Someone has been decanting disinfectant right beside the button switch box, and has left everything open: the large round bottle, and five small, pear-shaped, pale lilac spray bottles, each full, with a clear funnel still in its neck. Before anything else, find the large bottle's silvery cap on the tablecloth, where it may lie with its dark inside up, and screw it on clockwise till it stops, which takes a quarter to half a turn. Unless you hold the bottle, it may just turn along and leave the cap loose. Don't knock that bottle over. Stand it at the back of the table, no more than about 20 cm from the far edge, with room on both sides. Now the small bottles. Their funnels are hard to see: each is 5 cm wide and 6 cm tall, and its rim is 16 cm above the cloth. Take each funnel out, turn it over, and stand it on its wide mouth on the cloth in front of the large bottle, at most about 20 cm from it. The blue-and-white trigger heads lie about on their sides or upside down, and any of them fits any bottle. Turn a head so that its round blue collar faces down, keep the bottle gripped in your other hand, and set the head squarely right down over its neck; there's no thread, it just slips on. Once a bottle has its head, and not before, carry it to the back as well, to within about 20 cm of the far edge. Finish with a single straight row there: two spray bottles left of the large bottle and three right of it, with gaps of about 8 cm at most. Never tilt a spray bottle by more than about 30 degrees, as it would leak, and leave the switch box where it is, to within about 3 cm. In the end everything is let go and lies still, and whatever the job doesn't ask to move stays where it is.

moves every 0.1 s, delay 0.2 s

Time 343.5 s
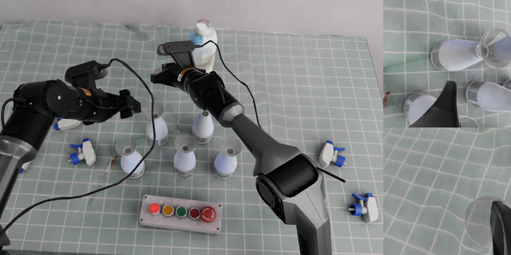C564 R487681378457561566590525536008 L467659331538584539592460496066

R513528501493488479500 L498509477503503517500
R512530500493489480500 L498509479503503517500
R511529500494490482500 L498508481503502515500
R509525499495492486500 L497507485502501512500
R506522499497494491500 L497505488502501510500
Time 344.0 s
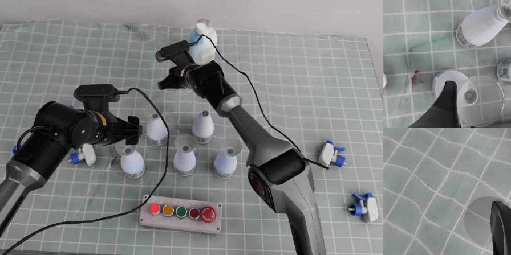C564 R492691379466577554588506548008 L467663321520589540598483489066

R504518499498497495500 L498504491502501508500
R502515500499498497500 L498503492501501506500
R501514499 L498502493501500505500
R500514499 L498502494501500505500
R501514499 L499502494501500504500
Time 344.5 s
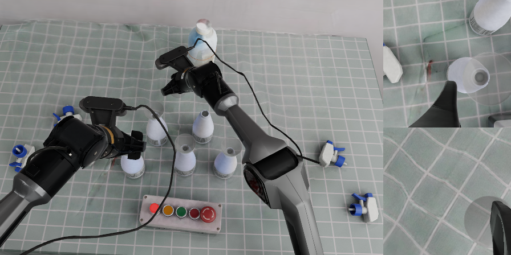C564 R493697379469581550586501551008 L466665317512590541599493487066

R500513500 L499502495501500504500
R500513500 L499502495501500504500
R501510500 L499501497501500503500
R501507499
R501505499
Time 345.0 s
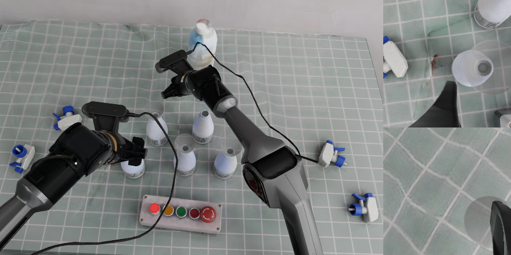C564 R493701379469581550586501551008 L466666315507591541599499486066

R501504499
R500503499
R500503499
R500503499
R501503500
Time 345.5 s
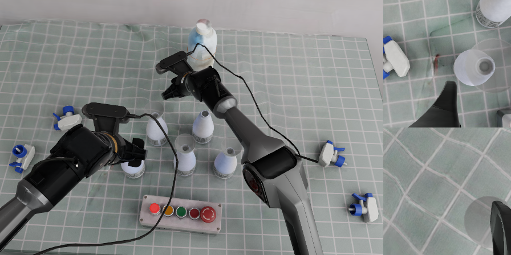C564 R493702379469581550586501552008 L466666315507591542599499486066

R501502500
hold
hold
hold
hold
